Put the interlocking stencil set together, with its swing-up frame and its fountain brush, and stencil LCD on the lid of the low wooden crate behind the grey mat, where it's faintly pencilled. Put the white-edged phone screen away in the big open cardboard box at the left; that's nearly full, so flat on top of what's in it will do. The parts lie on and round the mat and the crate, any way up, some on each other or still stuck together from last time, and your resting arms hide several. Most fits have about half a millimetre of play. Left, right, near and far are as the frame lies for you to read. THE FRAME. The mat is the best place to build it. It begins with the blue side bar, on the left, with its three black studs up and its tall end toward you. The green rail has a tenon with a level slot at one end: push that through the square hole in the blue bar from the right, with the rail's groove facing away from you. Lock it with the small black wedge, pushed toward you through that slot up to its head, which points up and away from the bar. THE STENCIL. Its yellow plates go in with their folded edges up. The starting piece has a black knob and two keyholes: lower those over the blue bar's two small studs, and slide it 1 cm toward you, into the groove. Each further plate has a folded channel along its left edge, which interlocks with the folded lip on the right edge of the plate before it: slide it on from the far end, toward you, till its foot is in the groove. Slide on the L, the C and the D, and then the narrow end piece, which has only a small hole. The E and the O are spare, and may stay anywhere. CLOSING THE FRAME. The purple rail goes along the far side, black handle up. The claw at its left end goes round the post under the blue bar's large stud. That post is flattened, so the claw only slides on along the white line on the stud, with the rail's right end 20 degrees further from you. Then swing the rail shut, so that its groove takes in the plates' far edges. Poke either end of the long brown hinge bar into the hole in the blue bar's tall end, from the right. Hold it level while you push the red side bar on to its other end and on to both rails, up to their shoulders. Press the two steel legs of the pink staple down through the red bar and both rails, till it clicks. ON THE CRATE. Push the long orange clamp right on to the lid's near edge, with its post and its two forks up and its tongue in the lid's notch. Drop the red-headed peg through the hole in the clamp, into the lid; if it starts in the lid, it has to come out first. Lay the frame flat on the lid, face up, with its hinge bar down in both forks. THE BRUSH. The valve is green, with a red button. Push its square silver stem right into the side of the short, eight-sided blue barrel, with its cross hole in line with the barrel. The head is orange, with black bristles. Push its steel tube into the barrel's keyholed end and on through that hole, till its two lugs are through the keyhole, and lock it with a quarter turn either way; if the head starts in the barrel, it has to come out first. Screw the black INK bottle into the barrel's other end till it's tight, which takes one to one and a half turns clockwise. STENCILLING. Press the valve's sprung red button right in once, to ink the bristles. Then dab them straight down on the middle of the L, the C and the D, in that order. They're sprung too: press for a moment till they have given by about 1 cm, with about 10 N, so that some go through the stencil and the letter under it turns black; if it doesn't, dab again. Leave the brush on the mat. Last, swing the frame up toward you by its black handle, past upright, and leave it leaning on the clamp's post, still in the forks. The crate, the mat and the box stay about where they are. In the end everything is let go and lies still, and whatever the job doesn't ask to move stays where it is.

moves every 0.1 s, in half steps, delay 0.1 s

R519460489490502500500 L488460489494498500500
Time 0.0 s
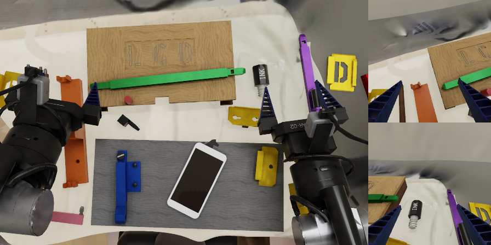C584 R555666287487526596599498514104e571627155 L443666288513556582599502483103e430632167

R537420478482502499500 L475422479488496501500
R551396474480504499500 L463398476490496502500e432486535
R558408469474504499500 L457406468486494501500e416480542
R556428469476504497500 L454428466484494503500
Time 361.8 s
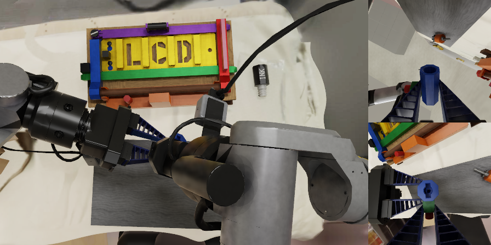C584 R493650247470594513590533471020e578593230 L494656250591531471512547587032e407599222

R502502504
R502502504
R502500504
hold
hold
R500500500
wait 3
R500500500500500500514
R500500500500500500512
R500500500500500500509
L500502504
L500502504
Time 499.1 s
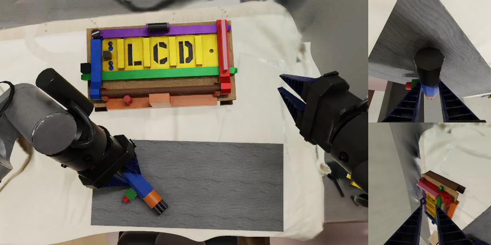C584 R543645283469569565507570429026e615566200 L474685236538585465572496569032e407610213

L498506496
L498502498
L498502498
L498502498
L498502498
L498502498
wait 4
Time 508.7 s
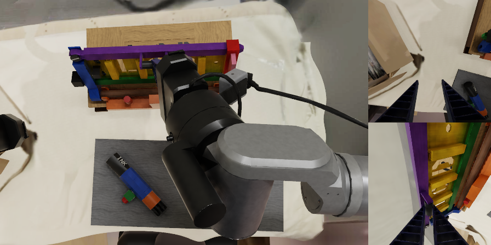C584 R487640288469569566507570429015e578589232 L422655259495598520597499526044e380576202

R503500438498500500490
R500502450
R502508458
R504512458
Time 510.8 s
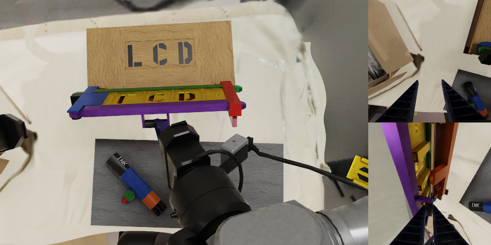C584 R488646264469570565507569428016e579597227 L422655259495598520597499526044e380576202

R500500502500500500505
hold
hold
hold
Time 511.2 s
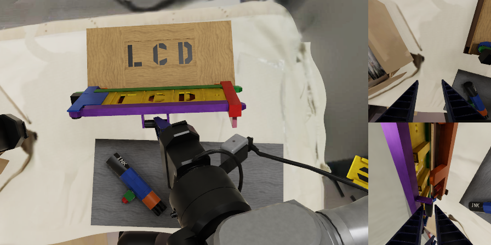C584 R488646264469570565507569428022e580596227 L422655259495598520597499526044e380576202

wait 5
R515476479
R530452457
R535464470
R535486490
R534500496
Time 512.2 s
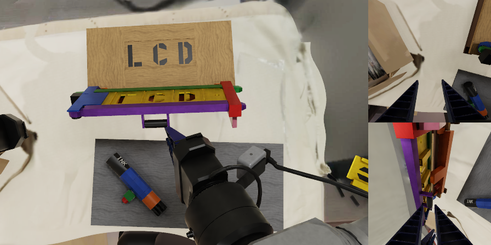C584 R494640259469570565507570429022e584594226 L422655259495598520597499526044e380576202

R524498495
R520498497
R516498497
R514500497
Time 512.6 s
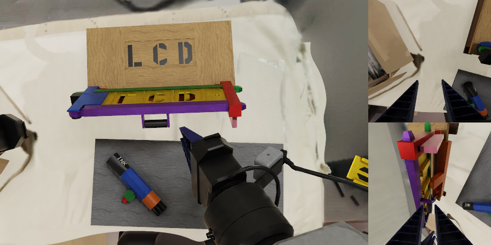C584 R500640259469570565507570428022e591591223 L422655259495598520597499526044e380576202

R514500497
R514500497
R512498497
R506498498
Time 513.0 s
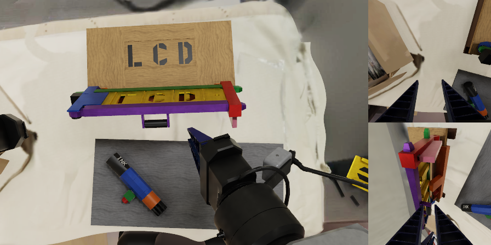C584 R503640259469570565507569428022e594590221 L422655259495598520597499526044e380576202

hold
hold
hold
hold
R506514500508488494478
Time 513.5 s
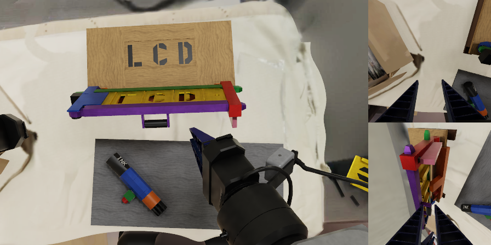C584 R503640259469570565507569428022e595589220 L422655259495598520597499526044e380576202

R514528507515476489478
R522542505515474485492
R522540509517476483500
R522540507517476483500
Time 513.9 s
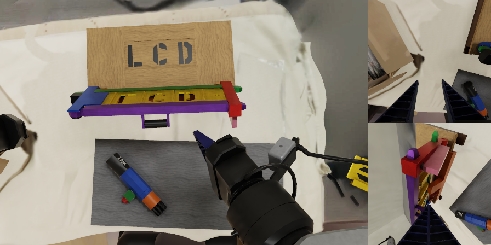C584 R505645260463565567524576439000e600587217 L422655259495598520597499526044e380576202

R522540507517476483500
R524542507517476483500
R522540507519476485500
R524540509519478485500
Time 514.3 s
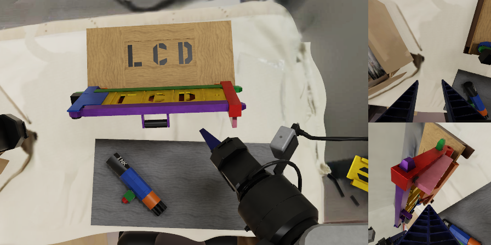C584 R508652262458560568543579457000e604586213 L422655259495598520597499526044e380576202

R522542507519478483500
R522540509521478483500
R522540507519478483500
R524540507521478481500
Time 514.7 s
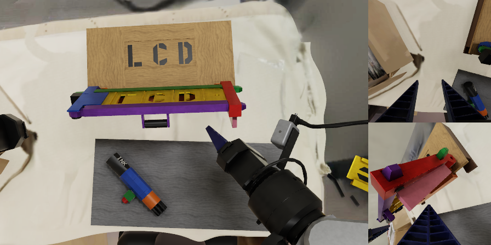C584 R512659263452554569558579478000e606586209 L422655259495598520597499526044e380576202

R522540509523478483500
R522542507521480483500
R522542507521480483500
R520540507523480483500
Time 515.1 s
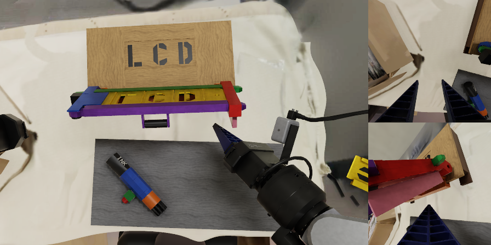C584 R515666265447548570569573502000e607589206 L422655259495598520597499526044e380576202

R522540509523482483500
R513538513521484485500
R509536516517488489500
R505526514512492493500
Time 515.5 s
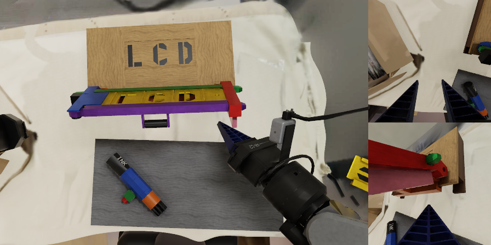C584 R518673267442543570575562523000e606593204 L422655259495598520597499526044e380576202

R499518514504496496500
R493512514
R491508514
R491506512
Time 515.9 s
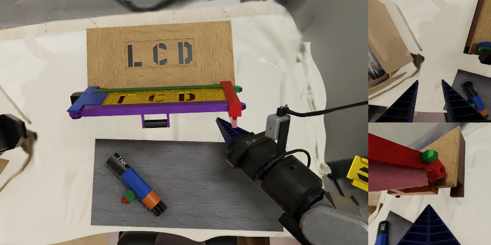C584 R518677270441542569575560528000e604596204 L422655259495598520597499526044e380576202

R491506512
R491506514
R493506512
R496502506
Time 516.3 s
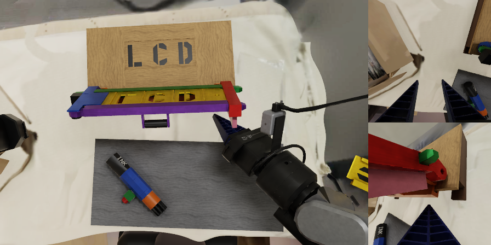C584 R516678272441542569575560528000e602598205 L422655259495598520597499526044e380576202

hold
hold
hold
R498500508
R497500514
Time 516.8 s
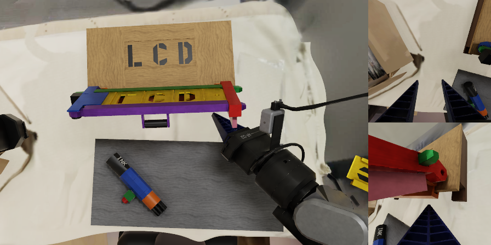C584 R516678272441542569575560528000e602598206 L422655259495598520597499526044e380576202

R499500512
R502500510
R500500508
R500500510
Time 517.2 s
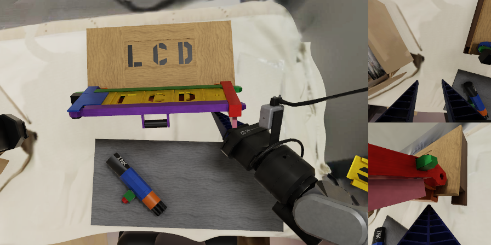C584 R515678275442542569575560527000e601598207 L422655259495598520597499526044e380576202

R500500510
R499500512
R499498512
R501496512
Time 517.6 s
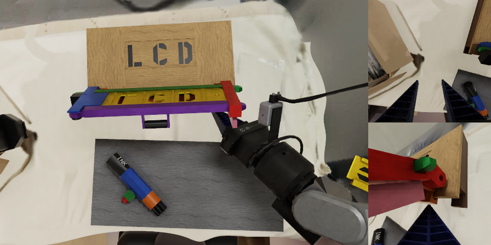C584 R515679275441543569575560527000e601598207 L422655259495598520597499526044e380576202

R502496508
R502496508
R502496508
R502496508
R502496508
R502496506
R502496506
R502496492
R503496478
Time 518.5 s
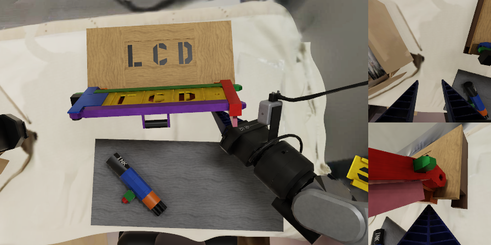C584 R515678276441542569575560527000e601598207 L422655259495598520597499526044e380576202

R514492461502500498530
R520492451498500498530
R520492459498500500521
R514492467
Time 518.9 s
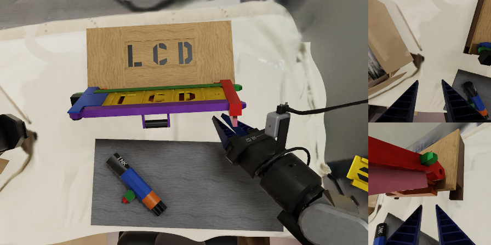C584 R518676270442542570576558528028e604596204 L422655259495598520597499526044e380576202

R513494473
R509494476
R507496478
R507498480
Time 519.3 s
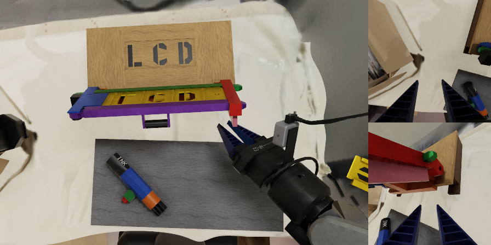C584 R521674266442541570576559528030e607594201 L422655259495598520597499526044e380576202

R509498482
R507498482
R507498480
R505500484
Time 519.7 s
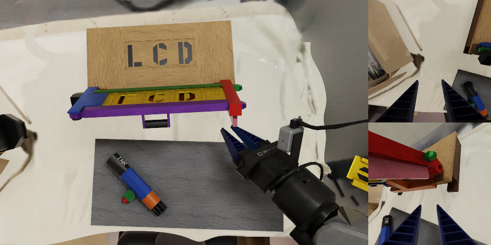C584 R522673264442541570576559528030e608592200 L422655259495598520597499526044e380576202

R502502490
R498504492
R498504492
R498504492
R498504492
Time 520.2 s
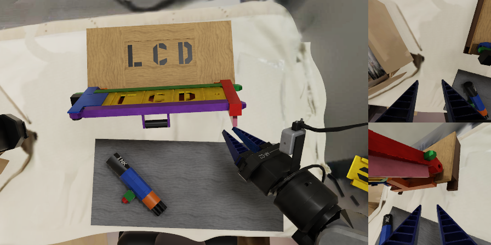C584 R523672263442541570576559528030e609592199 L422655259495598520597499526044e380576202

R498502496
hold
hold
hold
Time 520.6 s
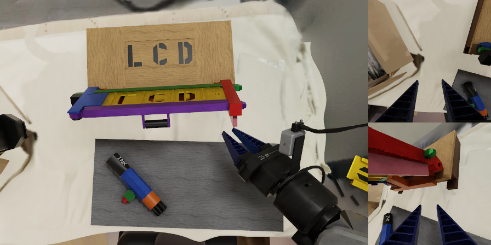C584 R523673263442542570576559528030e609592199 L422655259495598520597499526044e380576202

hold
hold
hold
hold
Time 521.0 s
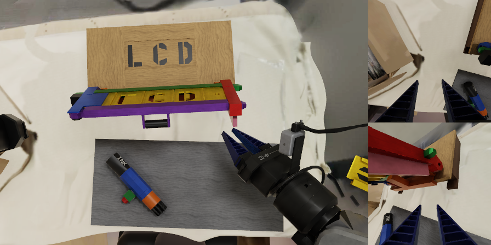C584 R523673263442542570576559528030e609592199 L422655259495598520597499526044e380576202

hold
hold
hold
hold
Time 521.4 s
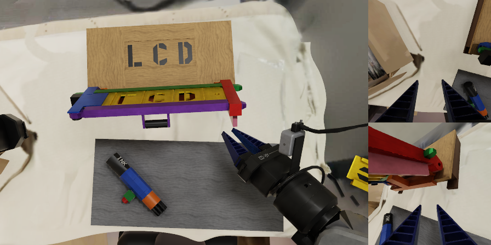C584 R523673263442542570576559528030e609592199 L422655259495598520597499526044e380576202

hold
hold
hold
hold
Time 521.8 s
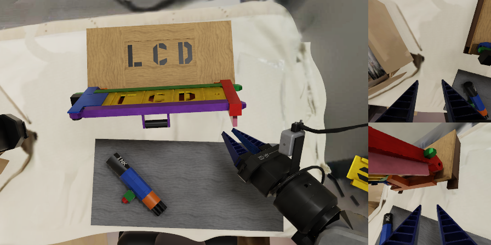C584 R523673263442542570576559528030e609592199 L422655259495598520597499526044e380576202

done
